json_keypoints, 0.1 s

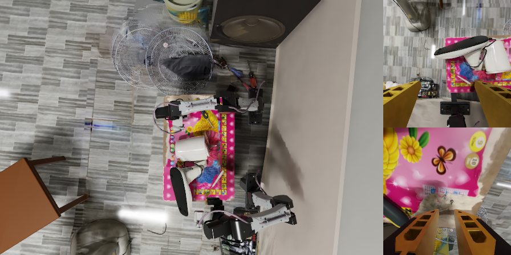R 438 -181 48, -1 -1 -100, 99 16 -2, 25. L 273 287 310, 44 1 -90, 1 -100 -1, 94. Camera 357 -47 1529, 0 -4 -100, -100 -4 0
{"right": {"points": [439.3, -179.5, 167.7, 415.5, -184.6, 48.1, 459.9, -177.2, 47.4]}, "left": {"points": [220.0, 285.2, 417.2, 273.7, 229.8, 309.1, 273.0, 343.6, 310.4]}}

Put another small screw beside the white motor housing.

{"right": {"points": [447.8, -185.4, 166.8, 425.9, -189.2, 46.7, 471.2, -182.1, 46.9]}, "left": {"points": [219.9, 285.0, 417.0, 273.8, 229.9, 308.8, 273.0, 343.6, 310.3]}}
